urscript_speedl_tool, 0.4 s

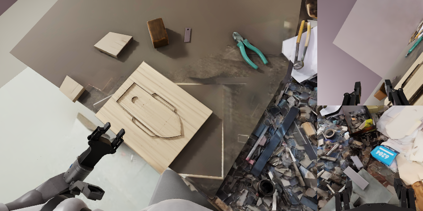R 628 563 -19, -10 58 81, 99 2 11, 72. L -201 594 155, 70 -38 61, 60 78 -20, 43. Camera 702, -12 93 35, 99 13 0

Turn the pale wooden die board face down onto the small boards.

speedl(in_tool([0.000, 0.000, 0.000, 0.00, 0.00, 0.00]), a=5) # right
rq_move(0) # right
speedl(in_tool([0.106, 0.138, -0.119, -0.61, 0.29, 0.59]), a=5) # left
rq_move(106) # left
